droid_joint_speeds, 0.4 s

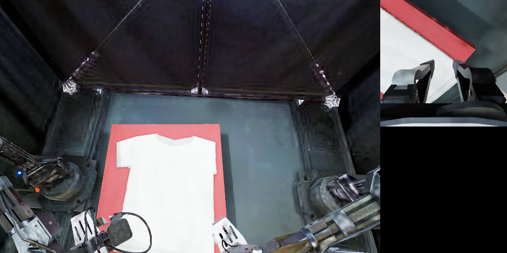R joints 28 8 6 -16 68 0, -156 -75 148, 17 23 -96, -80 -54 -27, 28. L joints -46 -7 27 18 81 -82, -146 244 151, 35 -10 -93, 82 51 25, 29. Camera -154 21 848, 45 1 -89, 6 -100 1

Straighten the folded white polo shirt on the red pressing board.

[-0.26, 0.04, -0.04, 0.16, 0.11, -0.83, 0.50, 0.61, -0.13, 0.11, -0.33, -0.06, 0.10, 0.49]
